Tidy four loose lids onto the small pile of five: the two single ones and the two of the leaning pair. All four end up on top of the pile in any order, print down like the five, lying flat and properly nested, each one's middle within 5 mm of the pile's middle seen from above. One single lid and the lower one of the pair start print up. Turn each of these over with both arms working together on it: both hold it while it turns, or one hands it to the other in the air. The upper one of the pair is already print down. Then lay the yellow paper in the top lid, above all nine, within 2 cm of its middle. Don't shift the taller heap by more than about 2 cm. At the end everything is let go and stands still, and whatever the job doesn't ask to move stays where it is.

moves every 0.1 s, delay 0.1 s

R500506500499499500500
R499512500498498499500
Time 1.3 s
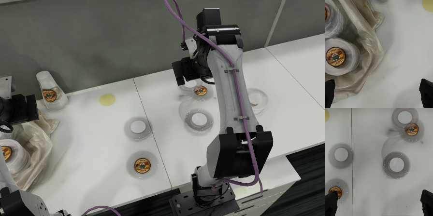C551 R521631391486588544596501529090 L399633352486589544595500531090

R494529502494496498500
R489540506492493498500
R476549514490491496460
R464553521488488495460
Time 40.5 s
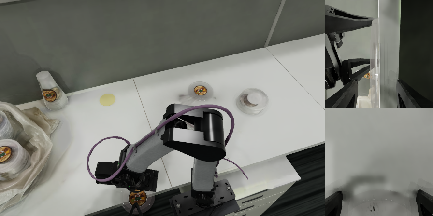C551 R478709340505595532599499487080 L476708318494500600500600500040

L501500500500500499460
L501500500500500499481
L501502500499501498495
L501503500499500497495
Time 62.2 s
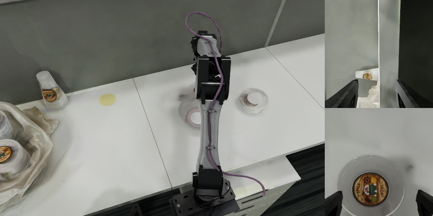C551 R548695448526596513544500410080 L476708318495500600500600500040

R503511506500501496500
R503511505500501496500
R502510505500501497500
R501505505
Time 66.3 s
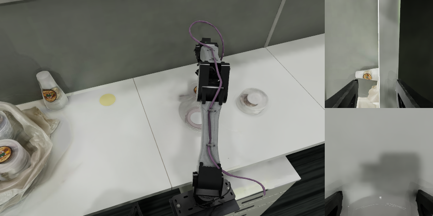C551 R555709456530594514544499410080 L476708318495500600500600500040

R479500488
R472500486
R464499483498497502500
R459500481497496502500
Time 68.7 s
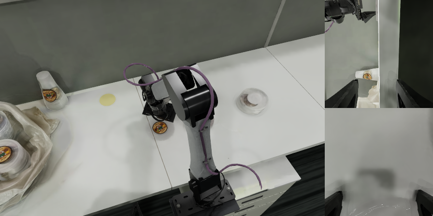C551 R496709408511593535595500470080 L476708318495500600500600500040

R483502438496494500500
R486502438496496500500
R489502437496498500500
R490502436496500500500
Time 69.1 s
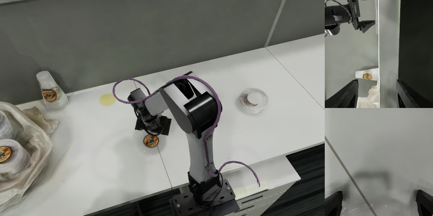C551 R489709391508593536598500479080 L476708318495500600500600500040

R492502436496501500500
R494502436496503500500
R496502436496504500500
R497502437496506500500
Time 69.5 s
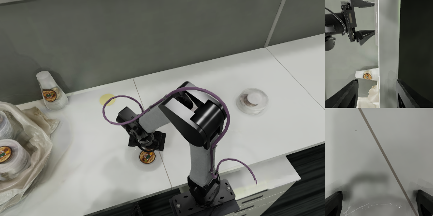C551 R484709374506593536599500484080 L476708318495500600500600500040

R498502437496507500500
R499502437496508500500
R501502439495508500500
R502502442495508500500
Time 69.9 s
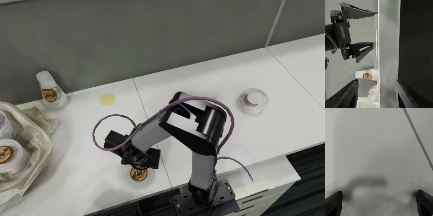C551 R479709356506593537599500485080 L476708318495500600500600500040

R504501451495508500500
R505500457495508500500
R505499468495508500500
R505499475495507500500
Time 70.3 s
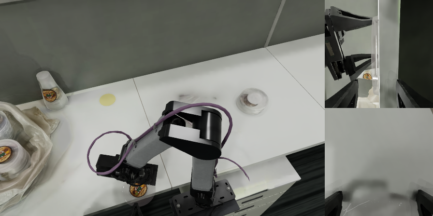C551 R478709344506593536599500484080 L476708318495500600500600500040

R505499484496506500500
R504499490497504499500
R504499493497503499500
R504499494498503499500
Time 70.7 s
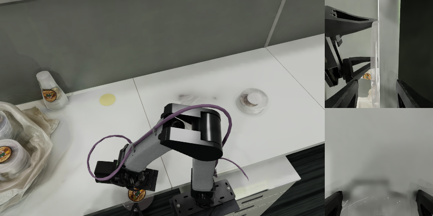C551 R478709341507594534598500481080 L476708318495500600500600500040

R504499494498502499500
R504499494
R503499495
R503499497
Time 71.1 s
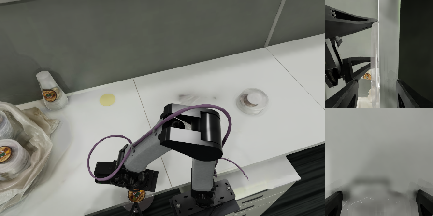C551 R478709340507594533598500479080 L476708318495500600500600500040

R503499498
R503499499
R503499500
R503499500
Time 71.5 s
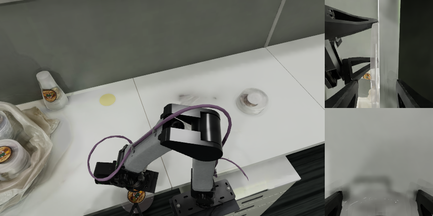C551 R478709340508594532597500478080 L476708318495500600500600500040

R502499500
R502499500
R502499501
R502499501
hold
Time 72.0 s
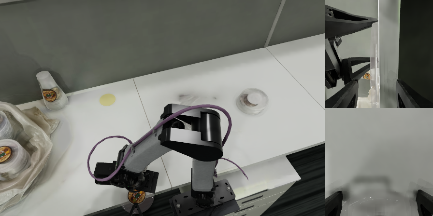C551 R479709340508594532598499478080 L476708318495500600500600500040

hold
hold
R499500502
R499500502
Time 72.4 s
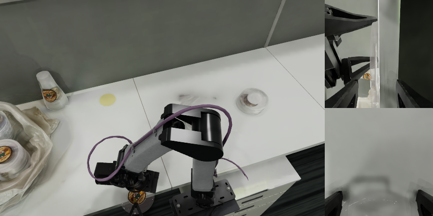C551 R479709339509594532598498479080 L476708318495500600500600500040

R499500502
R499500502
R499500502
hold
L500500500500500500460
L500500500500500500460
L500500500500500500482
L500502500500500499495
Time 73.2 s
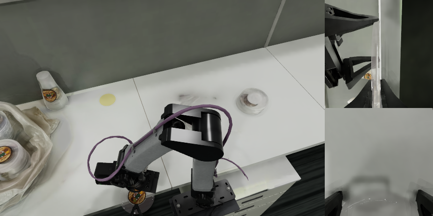C551 R479709340509594532598498479080 L476708318495500600499600500006

L500502500500500499495
L500502500500500499495
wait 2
R499492501498500501500
R499484502496500502500
R498472497490500503500
R497462491486500503500
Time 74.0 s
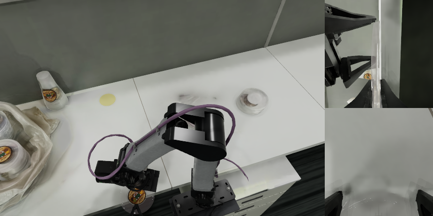C551 R480705341507595530598499479080 L476708318495500600499600500006

R495467486485499503500
R497475482486499501500
R502489484489499498500
R502494488492500498500
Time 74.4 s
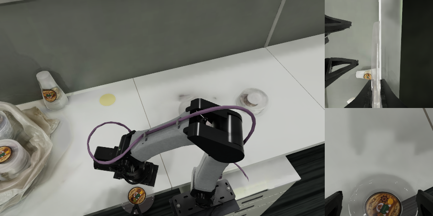C551 R478697338504598521598500479080 L476708318495500600500600500006

R499495493495500500500
R496495495496500501500
R495495496497500501500
R495495496497500502500
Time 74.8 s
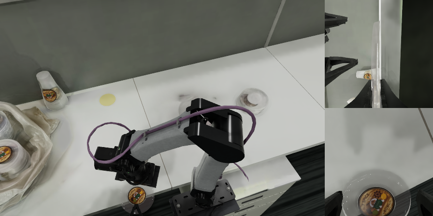C551 R479697337506598518598498479080 L476708318495500600500600500006

R495496497
R497497498
R498498499
hold
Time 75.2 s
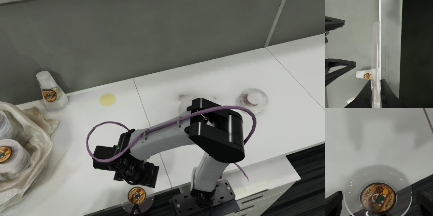C551 R478696336505599516598499479080 L476708318495500600499600500006

hold
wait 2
R500491505
R501482508
R501468525496495498500 L500498501498498496495
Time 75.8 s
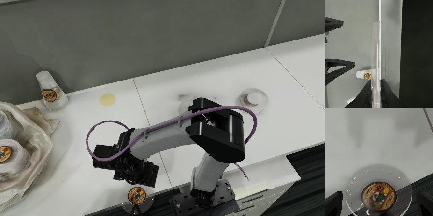C551 R478694337504599516598500478080 L476708318495500600499600500006

R503458539492489496500 L499496501497497493495
R505463548483477495500 L499489504495492483495
R508473545475465495500 L498481507493488474495
R509489537470455499460 L496474511491482464495
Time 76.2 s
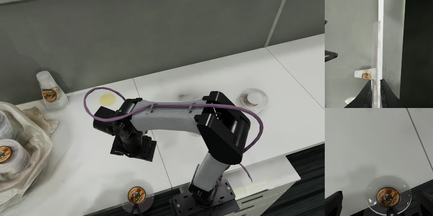C551 R476679355501600507599500486080 L476706319491503600509600497006

R506496530467450506460 L494470514491479458495
R502499524469448517465 L492470516492479456495
R497498523471449526485 L491471518493479456495
R494501519477451535492 L491472520496480456495
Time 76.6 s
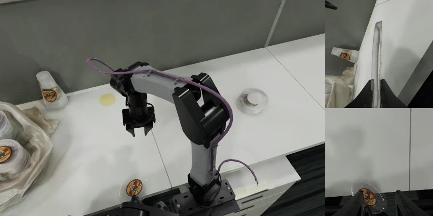C551 R479677371495597478596511525027 L474697324474521594552585495005

R491502518481454541500 L492473522497480456495
R489504514489459547500 L492475524500481456495
R486505514495463551500 L492476525501482456495
R484507510502469551500 L492478526503483457495
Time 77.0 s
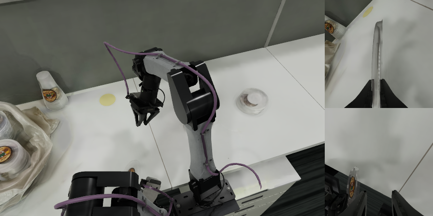C551 R479679380470586459570549552026 L471690332467537587585552510005

R481509508507474551500 L493480527505484456495
R479514500510481545500 L494482529507484457495
R479519493510486539500 L495483530509485457495
R481518489508491527500 L497484531512485457495
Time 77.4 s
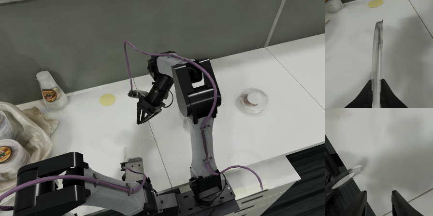C551 R477683381446572456534566567026 L468685341469546583595508530005

R483513492507495520500 L497485532514486456495
R486506496505497513500 L499486531516487457495
R489500499503499510500 L500487530518488459495
R491497499502500507500 L503487526518490464495
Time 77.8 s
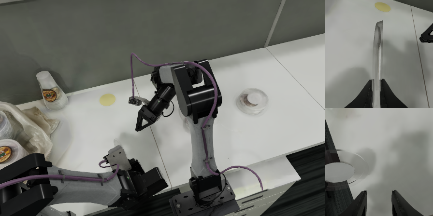C551 R475687380440567457523566572026 L464683350474547584584468544005

R492497497500500506500 L505487523517492469495
R493497496499500505500 L505486518515494475495
R494497495498500505500 L504485514513496480495
R495497495499500504500 L503487509509497486495
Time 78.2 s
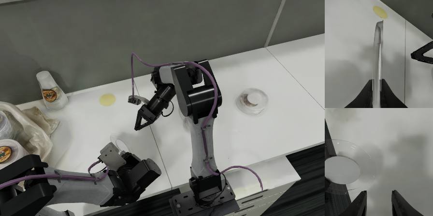C551 R474686380437566458521566572026 L465683355478542588571445544005

R496498496 L502489506506498490495
R498499498 L501490504505498493495
L500491503504499495495
L499491502503499496495
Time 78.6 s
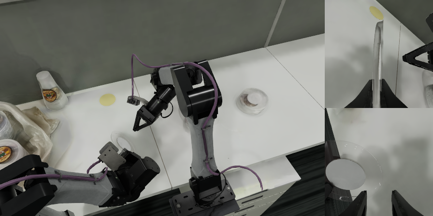C551 R473686379436564458519567572026 L466682356479541589568440543005

L498492502503499496495
L498493501503499497495
L498495500502499498495
L499497500
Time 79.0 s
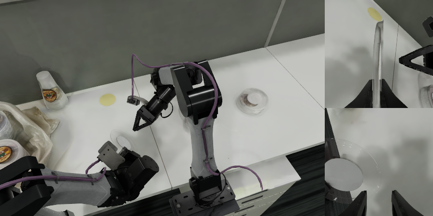C551 R473686379436564458519567572026 L465681356480540590565437542005

hold
hold
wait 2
R499504498
R496507495
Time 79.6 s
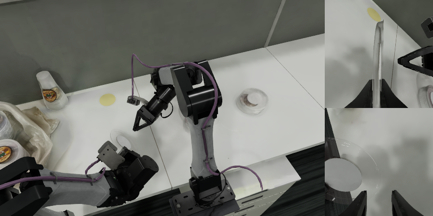C551 R473686379436564458519567572026 L465680357480540590565437542005

R492513491500501498500
R487516489
R485515491502501498500
R485513496503502499500
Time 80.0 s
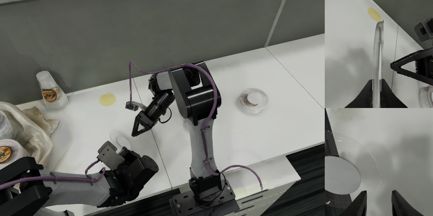C551 R471691374437564456520568571026 L465680356480540590566438543005

R488509501503503499500
R491506503502503499500
R494503504502502499500
R497502504
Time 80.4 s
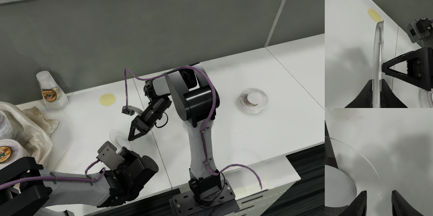C551 R468693373437565458521566572026 L465680356479540590566438543005

R498502502
R499502502
R499501501
hold
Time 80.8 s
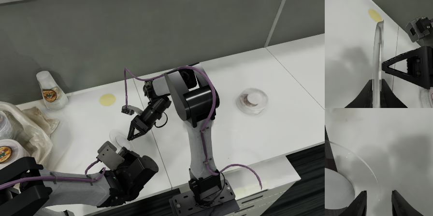C551 R468693374436565459521566572026 L465680356479540589566438543005

L502499501
L502499501
L502499501
L502499501
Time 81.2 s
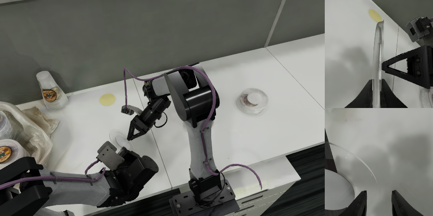C551 R468693374437566459522565572026 L465680356479540589566438543005

L502499501
L502499501
L502499501
L502499501
hold
L502499501
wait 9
R500501500500500500492
R500500500500500500492
R500500500500500500486
R500500500500500501488
R500500500500500501490
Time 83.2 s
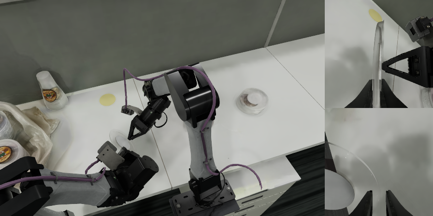C551 R468693374437566459522565572007 L465681356479540589566438543005

R500500500500500501494
R500500500499500500495
hold
hold
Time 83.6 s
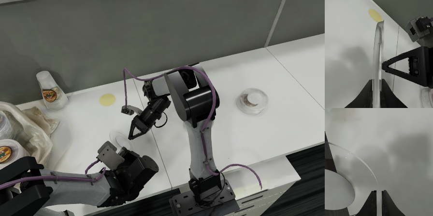C551 R468693374437566459523566572005 L465681356479540589566438543005

hold
hold
hold
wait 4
L500500500500500499536
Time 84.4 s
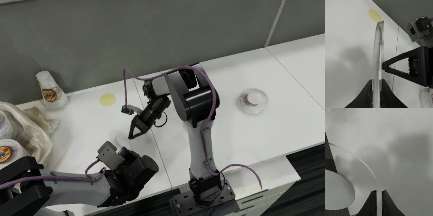C551 R468693374437566459523566572005 L465680356479539589566438543005

L500500500500500499536
R500502499 L499501499500500500525
R500502499 L494507495497500504500
R500502499 L493507495497500504500
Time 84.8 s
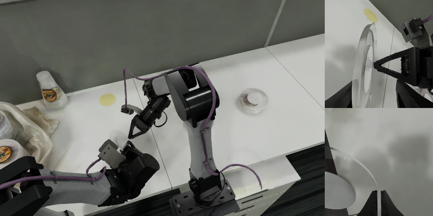C551 R467693374437566459521565573003 L467678358481538590563434541040

R501502499 L493507496497500504500
L493507496498500504500
L494506496498500504500
L494506496498500504500
